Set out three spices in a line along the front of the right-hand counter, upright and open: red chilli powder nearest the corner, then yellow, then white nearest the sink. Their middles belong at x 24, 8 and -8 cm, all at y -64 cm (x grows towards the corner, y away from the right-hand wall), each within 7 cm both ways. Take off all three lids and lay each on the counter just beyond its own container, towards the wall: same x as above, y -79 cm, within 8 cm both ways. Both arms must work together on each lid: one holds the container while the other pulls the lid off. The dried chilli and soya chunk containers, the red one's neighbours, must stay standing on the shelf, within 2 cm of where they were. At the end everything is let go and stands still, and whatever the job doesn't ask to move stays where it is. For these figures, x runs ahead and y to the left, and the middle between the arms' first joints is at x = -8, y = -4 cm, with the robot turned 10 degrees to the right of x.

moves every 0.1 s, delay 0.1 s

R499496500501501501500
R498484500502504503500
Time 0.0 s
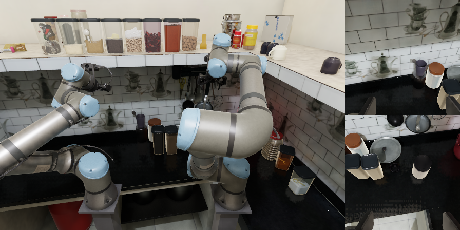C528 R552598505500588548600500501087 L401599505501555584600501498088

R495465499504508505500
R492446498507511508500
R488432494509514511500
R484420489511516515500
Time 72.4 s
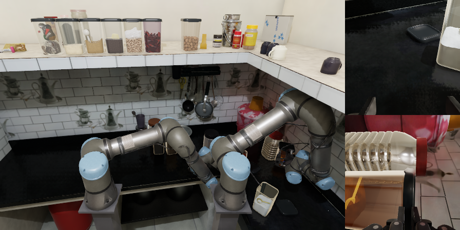C528 R705718524536510593504400509012 L616752486579551468462500407088

R477492479506484497490
R472493474506483497490
R468496468505481497490
R466499465504481497490
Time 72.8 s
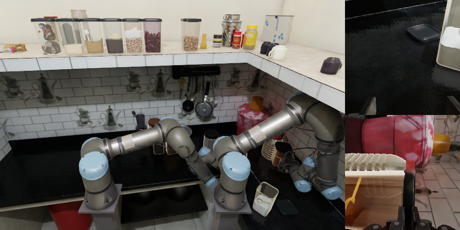C528 R696715516516502599499400502012 L616752486579551468462500407088

R464502462503481497490
R465504462501482497490
R467506463500484498490
R472508467500487499490
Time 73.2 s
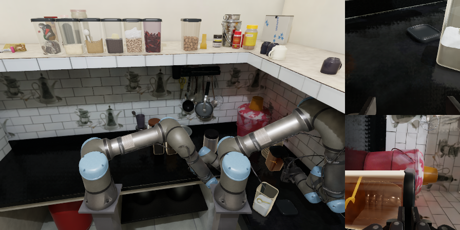C528 R684715502492498600494400498012 L616752486579551468462500407088

R479506474500490499490
R486505484500494499490
R494503493
R498501498
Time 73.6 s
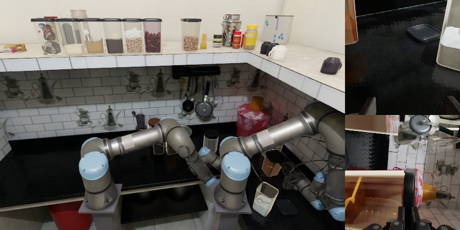C528 R677717494481499598493400497012 L616752486579551468462500407088

hold
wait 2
R495501500500497500490
R485501502499491500490
R471501502499482500490
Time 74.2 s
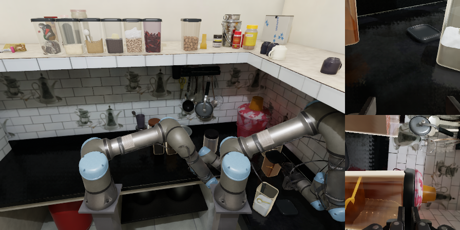C528 R676717493478499598493400497012 L616752486579551468462500407088

R458501501498474500490
R450502495497468500490
R447504487496465500490
R450505478495463500490
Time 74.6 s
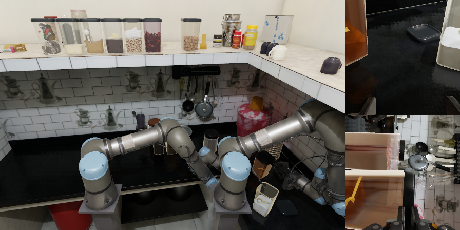C528 R660717492447502585493400498012 L616752486579551468462500407088

R456505472495463500490
R465504468494465499490
R474504469495470499490
R484503474495476499490
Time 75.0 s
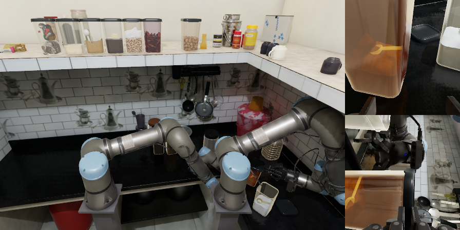C528 R645719482415507553493400501012 L616752486579551468462500407088

R491502483497485499490
R496501493498493500490
hold
hold
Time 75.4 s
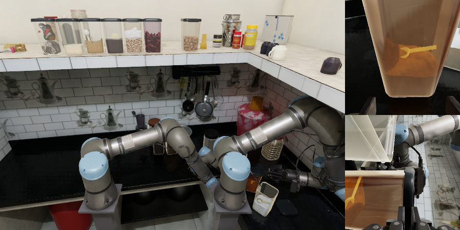C528 R642720476407510536491400503012 L616752486579551468462500407088

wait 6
R500506500500500499490
R500516501500500498490
R500520501499500497490
R500513501
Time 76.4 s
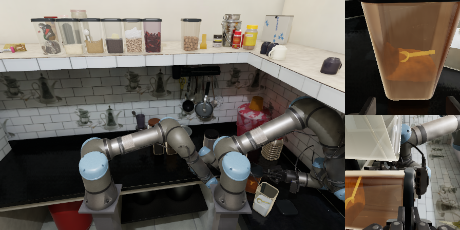C528 R642723476407511536490401504012 L616752486579551468462500407088

R500504500
hold
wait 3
L510509496
L527526489500499500500
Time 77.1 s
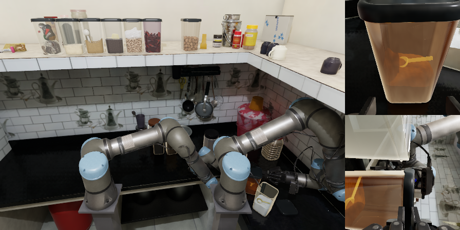C528 R642725476408512536489401505012 L616753486579551468462500407088

L533533485
L520522489
L505507496
hold
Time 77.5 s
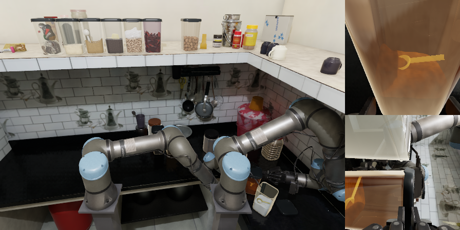C528 R642725476408512536489401505012 L625761483580551469463500407088

hold
hold
L500499499500499500485
L500499499500499500485
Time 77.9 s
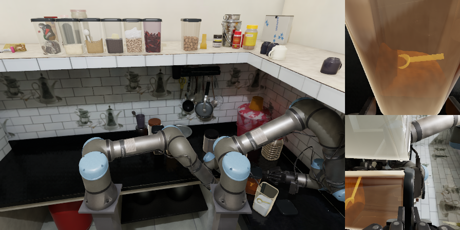C528 R642725476408512536489401505012 L625761483580552469463500407087

L501498500500500500486
L502498500500500500491
L501498500500500500491
L501498500500500499491
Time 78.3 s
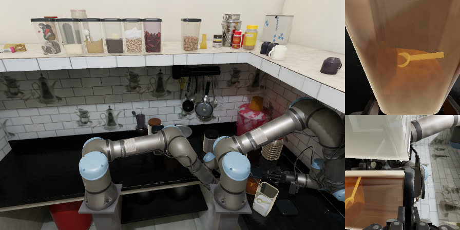C528 R642725476408512536489401505012 L625762483579552469464500407082

L501498500
L501498500
L501498500
L501498500
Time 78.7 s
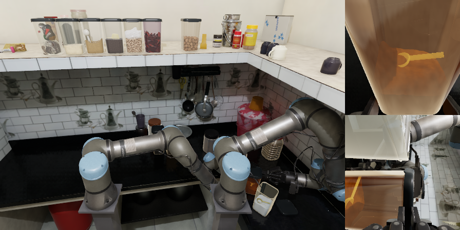C528 R642725476408512536489401505012 L625762483580552469464499407082

L501498500
L501498500
L501498500
L501498500
L501498500
R500498500500500499490 L501498500
R500495500500500498490 L501498500
R500494500499500497490
R500494500499500497490
R501490500500500500490
R501485500501499503490
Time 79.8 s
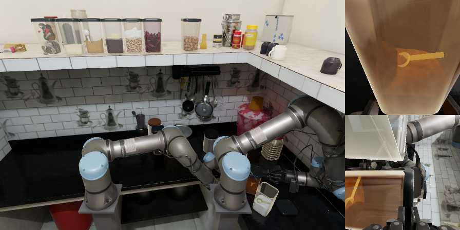C528 R642723476408515536486401505012 L625761483580551469463500407082

R501482500502500505490 L499502501
R501488500 L498502500
R501494500 L499502500
R502498500
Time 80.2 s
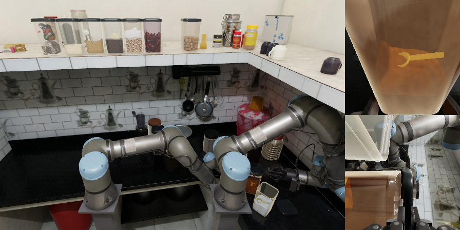C528 R641718476407510536491400504012 L625761482580551469464500407082

hold
hold
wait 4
R525495489497502494490
R572482466491507483490
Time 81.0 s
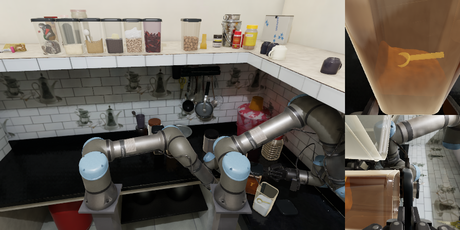C528 R643718476408511536490401504012 L625761483580551469464500407082

R589475454489510478490
R557482468493507486490
R515495490498502496490
hold
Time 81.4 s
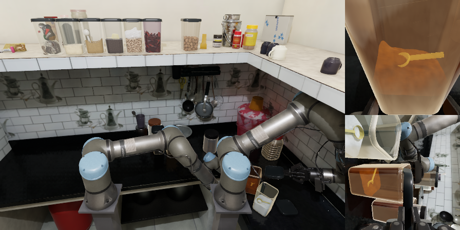C528 R666711464415532542471405515012 L625761483580551469464500407082

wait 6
R505513504499502499490
R515545514498506497490
R526583526496510495490
R529605533496513493490
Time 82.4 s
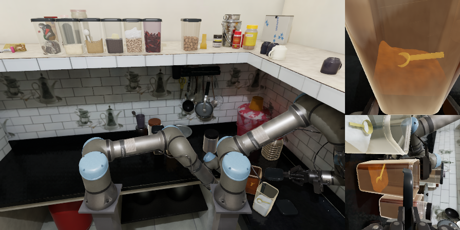C528 R669722467418535545470406518012 L625761483580551469464500407082

R524599532497512494490
R515570523499509495490
R507533512499504498490
R502508503
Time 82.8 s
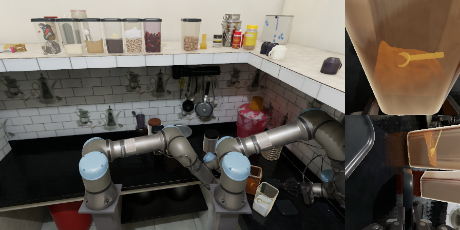C528 R677753477428542554466409526012 L625761483580551469464500407082

hold
hold
hold
R500499500500500500540 L500500500500500500514
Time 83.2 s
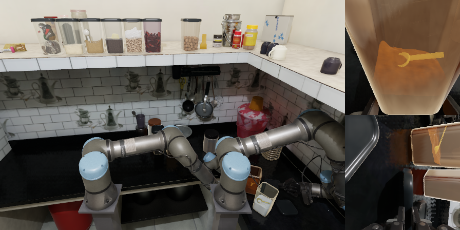C528 R677754478428543554466410526012 L625761483580551469464500407082

R500499500500500500540 L500500500500500500505
R501494499500500500540 L495496502500500500505
R502488498500500500530 L491493503
R503483498500500500517 L488488505
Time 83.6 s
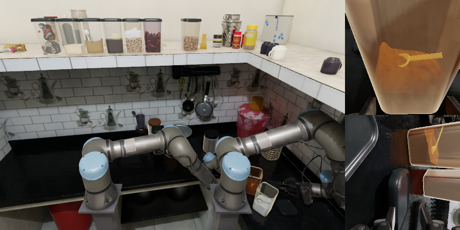C528 R677753478428543554466410526043 L624761483580552469464499407087

R503483498 L490486505
R503483498 L490486505
R503483497 L490487505
R503483497 L490486505
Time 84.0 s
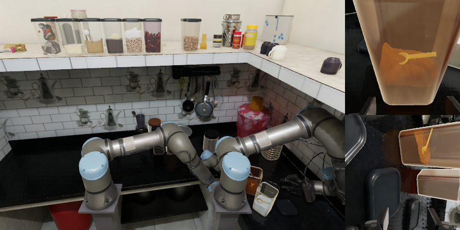C528 R678747477428543554466410526053 L620757484580552469464499407087

R503486498 L491488504
R502492499 L496492502
R501497499 L499496501
L501497501
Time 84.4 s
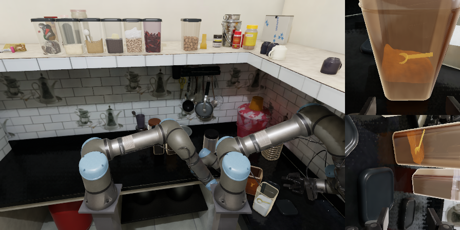C528 R679743477428543554466410526053 L617755486580552469464499407087

L501497500
L501497500
L501497500
L501498500
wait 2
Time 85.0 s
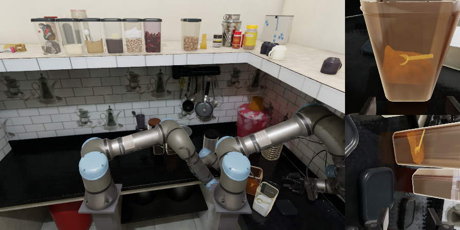C528 R679743477428543554466410526053 L617754486580551469464500407087

hold
hold
hold
hold
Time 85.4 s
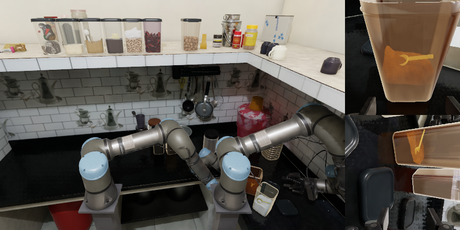C528 R679743476428543554466410526053 L617754486580551469464500407087

hold
hold
hold
hold
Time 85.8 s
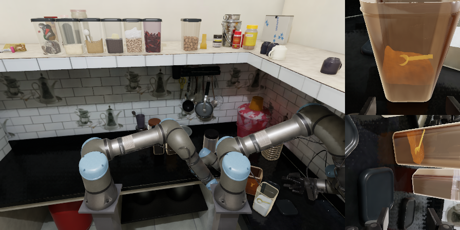C528 R679743476428543554466410526053 L617754486580551469464500407087

hold
hold
hold
hold
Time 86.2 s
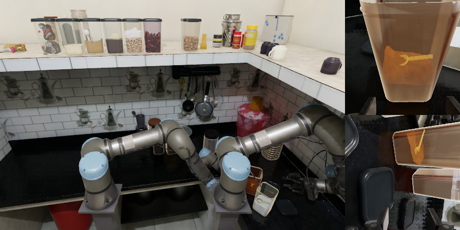C528 R679743476428543554466410526053 L617754486580551469464500407087

done
